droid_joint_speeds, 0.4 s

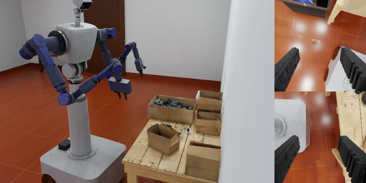R joints -45 86 60 -98 41 111 -44, 447 -73 283, -1 35 -94, 100 1 -1, 41. L joints 71 79 -86 -133 -6 126 -29, 289 532 268, 25 10 -96, 36 -93 -1, 44. Base. Head 0 40. Camera 1246 -1404 893, -43 83 -34, 89 46 0

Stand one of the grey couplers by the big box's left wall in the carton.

[0.00, 0.00, 0.00, 0.00, 0.00, 0.00, 0.00, 0.51, 0.00, 0.00, 0.00, 0.00, 0.00, 0.00, 0.00, 0.47, 0.047, -0.008, -0.014, 0.00, 0.00]
